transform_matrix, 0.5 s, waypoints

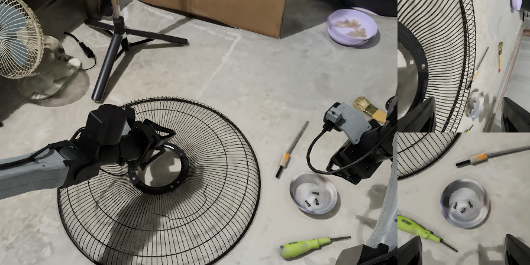R 434 -299 230, 22 33 -92, 89 -46 5, 69. L 415 82 149, 68 -52 -51, 37 -36 86, 56. Camera -26 -137 879, 55 17 -82, 29 -96 0
right matrix: 0.406 0.888 0.217 0.434 0.826 -0.458 0.328 -0.299 0.390 0.046 -0.920 0.230; gripper: 0.069
left matrix: 0.636 0.368 0.678 0.415 0.770 -0.364 -0.525 0.082 0.053 0.856 -0.515 0.149; gripper: 0.056

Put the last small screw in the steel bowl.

right gripper: 0.070
left matrix: 0.647 0.506 0.571 0.359 0.763 -0.425 -0.488 0.122 -0.004 0.751 -0.660 0.183
